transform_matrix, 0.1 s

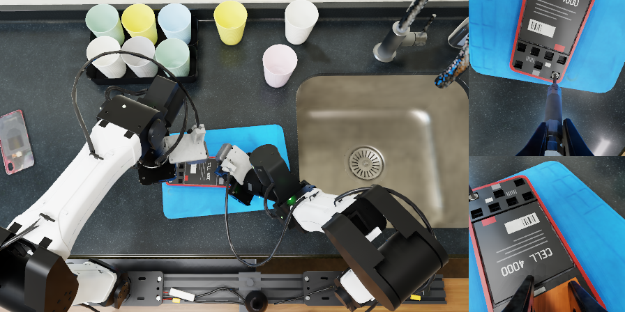R 253 23 25, 35 72 -60, 90 -44 -1, 26. L 241 143 121, -4 2 -100, -98 -19 4, 14. Camera 55 -14 887, 26 1 -96, 0 -100 -1
right matrix: 0.272 0.896 0.352 0.253 0.534 -0.445 0.719 0.023 0.800 -0.008 -0.599 0.025; gripper: 0.026
left matrix: 0.187 -0.981 -0.042 0.241 -0.982 -0.188 0.017 0.143 -0.024 0.038 -0.999 0.121; gripper: 0.014

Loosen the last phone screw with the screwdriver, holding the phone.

right matrix: 0.289 0.888 0.358 0.253 0.550 -0.460 0.697 0.019 0.784 -0.004 -0.621 0.017
left matrix: 0.698 -0.713 -0.064 0.238 -0.713 -0.700 0.025 0.144 -0.063 0.028 -0.998 0.110; gripper: 0.000
